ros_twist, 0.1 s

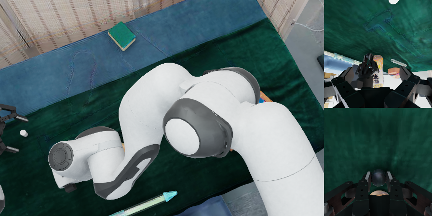R 406 106 34, 0 -15 -99, 100 4 0, 27. L 575 281 152, -43 -66 -61, 84 -55 0, 85. Camera 139 6 1252, 30 -13 -94, -39 -92 0

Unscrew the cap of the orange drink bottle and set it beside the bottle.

right_twist: {linear: {x: -0.003, y: 0.002, z: -0.032}, angular: {x: 0.00, y: 0.00, z: 0.00}}
right_gripper: {position: 0.005}
left_twist: {linear: {x: 0.000, y: 0.000, z: 0.000}, angular: {x: 0.00, y: 0.00, z: 0.00}}
left_gripper: {position: 0.085}
